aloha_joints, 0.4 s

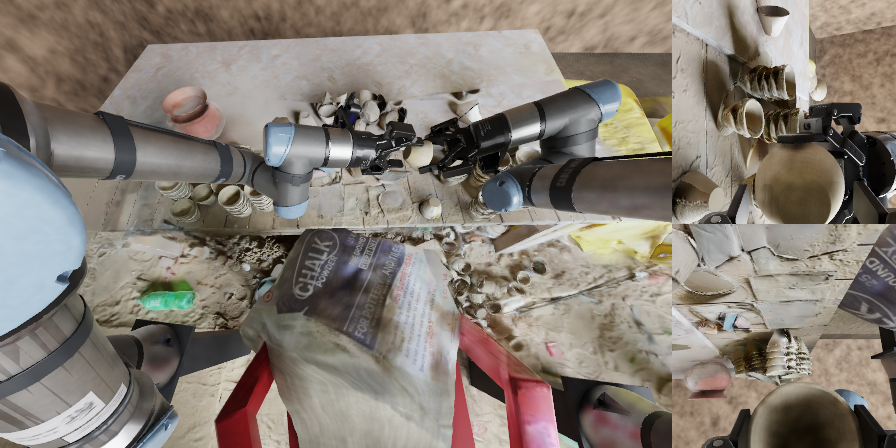R joints -59 -124 -108 4 147 137, 512 -94 166, -12 90 -41, -99 -13 1, 72. L joints -115 -126 -108 24 49 -65, 509 -71 183, 32 -87 -37, 4 -38 93, 72. Camera 138 39 584, 40 10 -91, 11 -99 -6
[-2.015, -2.193, -1.879, 0.417, 0.859, -1.132, 0.83, -1.028, -2.165, -1.877, 0.063, 2.563, 2.395, 0.82]

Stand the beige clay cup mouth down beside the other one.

[-2.022, -2.202, -1.868, 0.418, 0.865, -1.138, 0.37, -1.028, -2.165, -1.877, 0.063, 2.563, 2.395, 0.38]
